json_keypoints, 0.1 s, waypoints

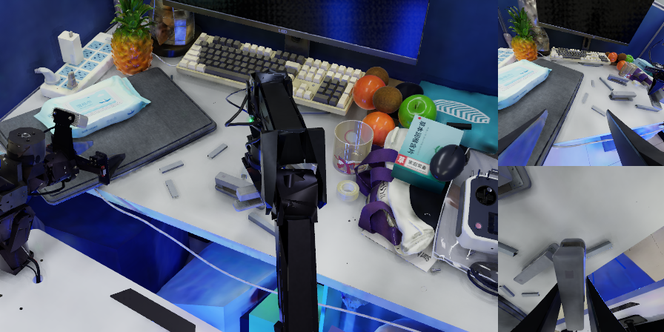R 334 -34 76, -2 0 -100, -60 -80 1, 27. L 238 271 118, 96 -15 -26, -9 -97 21, 88. Camera -461 -510 1024, 61 39 -69, 54 -84 0
{"right": {"points": [335.9, -34.0, 195.7, 348.1, -15.3, 75.5, 320.0, -52.6, 75.9]}, "left": {"points": [123.1, 288.9, 148.4, 232.8, 219.0, 129.0, 242.7, 323.8, 106.1]}}

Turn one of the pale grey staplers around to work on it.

{"right": {"points": [331.9, -24.0, 192.0, 342.3, -11.5, 71.7, 316.3, -37.6, 72.4]}, "left": {"points": [123.1, 288.9, 148.4, 232.8, 218.9, 129.1, 242.7, 323.8, 106.2]}}
